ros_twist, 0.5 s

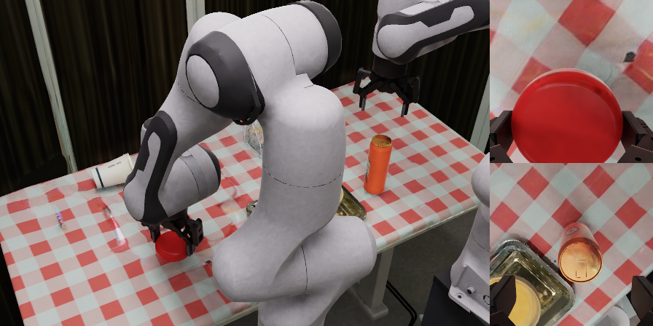R 377 -233 239, 0 -1 -100, -72 -70 1, 85. L 366 317 70, 1 0 -100, -81 -58 -1, 77. Camera -538 626 1059, 69 -37 -63, -47 -88 0

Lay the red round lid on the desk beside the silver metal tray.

right_twist: {linear: {x: 0.002, y: -0.002, z: -0.003}, angular: {x: -0.01, y: 0.01, z: -0.01}}
right_gripper: {position: 0.085}
left_twist: {linear: {x: 0.015, y: -0.216, z: -0.026}, angular: {x: 0.01, y: 0.01, z: 0.04}}
left_gripper: {position: 0.037}
